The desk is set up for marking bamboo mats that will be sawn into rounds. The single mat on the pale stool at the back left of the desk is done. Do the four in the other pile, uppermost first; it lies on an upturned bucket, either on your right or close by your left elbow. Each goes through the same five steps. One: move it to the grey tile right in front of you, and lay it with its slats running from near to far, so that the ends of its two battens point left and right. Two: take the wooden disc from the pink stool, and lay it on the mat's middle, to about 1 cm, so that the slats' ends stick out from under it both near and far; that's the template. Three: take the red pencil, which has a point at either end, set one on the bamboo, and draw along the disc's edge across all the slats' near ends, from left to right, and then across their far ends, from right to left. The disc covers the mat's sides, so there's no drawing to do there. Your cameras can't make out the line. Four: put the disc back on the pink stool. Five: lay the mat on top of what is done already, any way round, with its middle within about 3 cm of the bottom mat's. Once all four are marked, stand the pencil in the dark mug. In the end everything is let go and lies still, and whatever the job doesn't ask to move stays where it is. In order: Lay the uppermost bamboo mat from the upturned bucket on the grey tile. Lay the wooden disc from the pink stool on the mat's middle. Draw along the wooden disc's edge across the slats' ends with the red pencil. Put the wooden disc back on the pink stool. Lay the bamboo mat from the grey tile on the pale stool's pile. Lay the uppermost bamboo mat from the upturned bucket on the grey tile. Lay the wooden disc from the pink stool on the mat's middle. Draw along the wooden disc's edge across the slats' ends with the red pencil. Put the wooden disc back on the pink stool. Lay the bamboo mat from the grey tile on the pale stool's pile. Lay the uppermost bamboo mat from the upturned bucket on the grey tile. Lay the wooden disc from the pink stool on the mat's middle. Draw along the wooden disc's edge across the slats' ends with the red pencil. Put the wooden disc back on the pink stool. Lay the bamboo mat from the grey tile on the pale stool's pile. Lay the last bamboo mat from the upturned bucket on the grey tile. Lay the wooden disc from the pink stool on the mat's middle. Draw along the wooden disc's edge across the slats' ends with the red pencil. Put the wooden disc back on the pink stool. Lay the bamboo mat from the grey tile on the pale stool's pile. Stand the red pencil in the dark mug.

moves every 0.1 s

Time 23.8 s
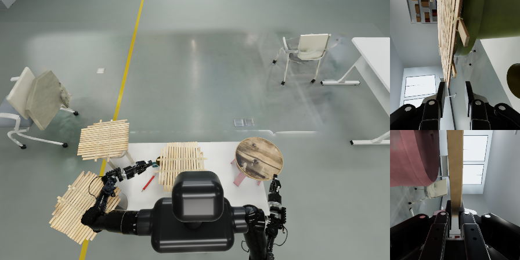C558 R624786350521499598500400499011e575759241 L431789371583522552519402511028e382747282

R477497506501495501490 L491507500499503511500
R466499508501493502490 L489509500498504514508
R464498508501493502490 L490510498498505515508
R463497508501492501490 L491511499499506515509
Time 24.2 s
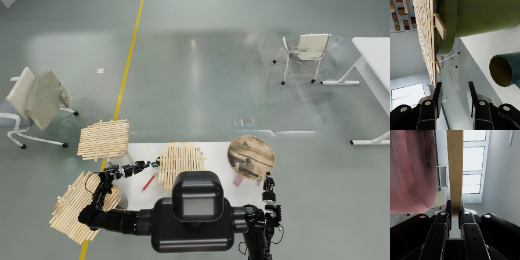C558 R612784354512498599502400498011e573759240 L427793370580538546538408511036e380743284

R464498508501492501490e503496496 L492513499498506514505e495484511
R464498509501492501490e505495497 L493514499498506514507e496484513
R465497509500491500490 L492512502500506515505
R465498509500491500490 L495514501500507514507
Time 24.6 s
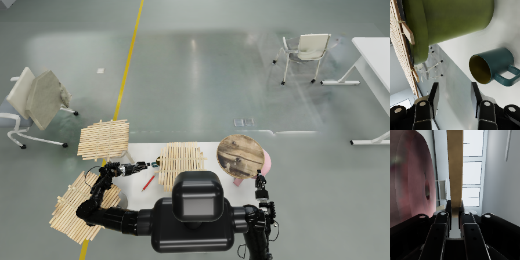C558 R598783357501497600503400497011e574758239 L425799369574555538556418510044e379739288

R464499509499490500490 L497516500500507513505
R463499510500490500490 L497517499500508513507
R462498512500489500490 L497518499500508513500e501491514
R463500512500489501490e511501508 L497519499501508513500e501490515
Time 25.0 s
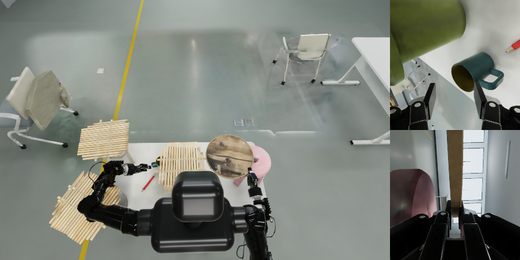C558 R585783360489498599503400498011e575758240 L424807368568567529569428504051e379737292

R463500512501488500490e513502510 L495516503502508514500
R465500512501488500490 L496517501502508513500
R464501513501488501490 L499519499502509512500
R463502512500488501490 L498521497503509512500
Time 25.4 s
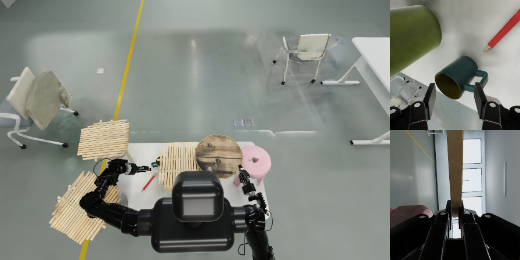C558 R569784365471496596505400498011e579760245 L422816367555580524583445492051e380736297

R463502512500488500490 L499520498503509511500
R463501510501488500490 L498521496503510511500e503498510
R463501508501488500490 L498521497503510512500e504497510
R463500507500488500490 L497519499504510512500
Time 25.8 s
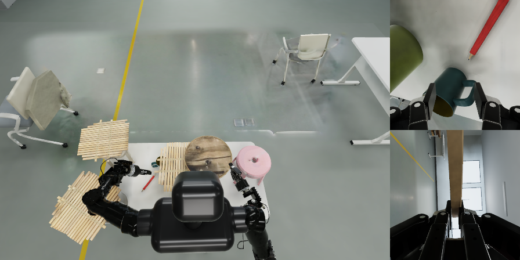C558 R556784368457496590505400498011e580763250 L420824365545587520589458480051e382736300

R462499506500489500490 L499519499504510511500
R462498505500489500490 L498521496504510511500
R462498504500489500490 L499521496504510510500
R462497504500488499490 L499521495504510510500
